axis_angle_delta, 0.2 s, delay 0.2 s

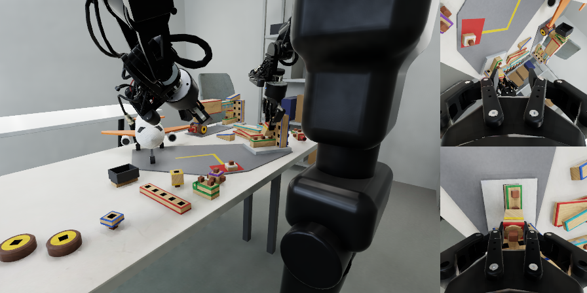R 307 -222 101, 18 -14 -97, 81 -55 23, 32. L 319 134 193, 37 -80 -47, 79 0 61, 50. Camera -131 587 296, 62 -73 -29, -77 -64 0

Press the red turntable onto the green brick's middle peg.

right position: 0.2 0.0 -0.5; rotation: -0.46 0.17 0.87 0.1; gripper: 0.0
left position: 0.0 0.0 0.0; rotation: -0.63 -0.09 -0.77 0.1; gripper: 5.2
